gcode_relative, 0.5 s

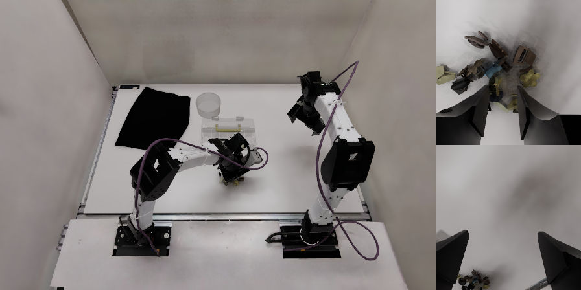R 388 -316 166, 29 -29 -91, -70 -71 1, 86. L 242 -24 22, 13 -35 -93, -94 -34 0, 35. Camera -183 23 954, 52 1 -85, 0 -100 -1

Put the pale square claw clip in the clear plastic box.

T1 G91 G1 X0.0 Y0.0 Z0.0 A0.0 B0.0 C0.0 S85.7
T2 G91 G1 X0.5 Y0.0 Z-10.3 A0.0 B0.0 C0.0 S34.3
